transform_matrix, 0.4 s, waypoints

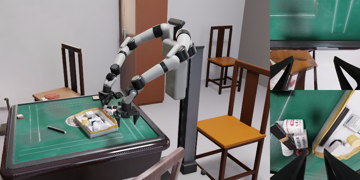R 504 -31 88, 19 -1 -98, 76 63 14, 36. L 474 376 128, 0 0 -100, -100 0 0, 89. Camera 890 1712 840, -31 -89 -34, -94 33 0
right matrix: -0.618 0.764 0.187 0.504 0.777 0.630 -0.007 -0.031 -0.123 0.141 -0.982 0.088; gripper: 0.036
left matrix: 0.003 -1.000 -0.001 0.474 -1.000 -0.003 0.002 0.376 -0.002 0.001 -1.000 0.128; gripper: 0.089

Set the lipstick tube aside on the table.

right matrix: -0.853 0.519 0.046 0.435 0.521 0.849 0.084 -0.061 0.005 0.095 -0.995 0.089
left matrix: 0.004 -1.000 -0.001 0.474 -1.000 -0.004 0.003 0.377 -0.003 0.001 -1.000 0.128; gripper: 0.090
